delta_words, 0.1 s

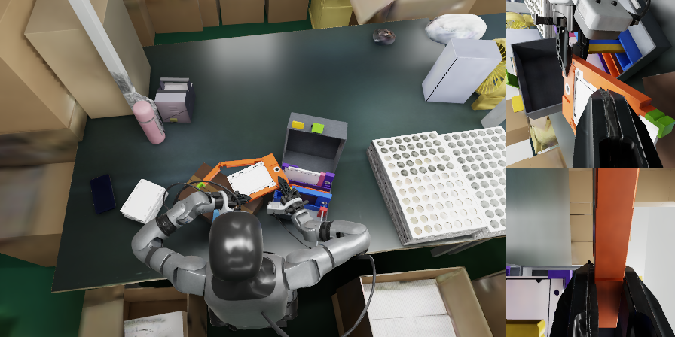R 71 952 466, -42 0 91, 0 -100 0, 14. L -38 915 382, 81 52 28, -43 84 -32, 0. Camera 1120, -2 88 47, 100 2 0

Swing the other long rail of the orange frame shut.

R right 0 tipaway 0 close 14 L right 4 up 29 away 36 tipnear 3 ccw 4 tipleft 4
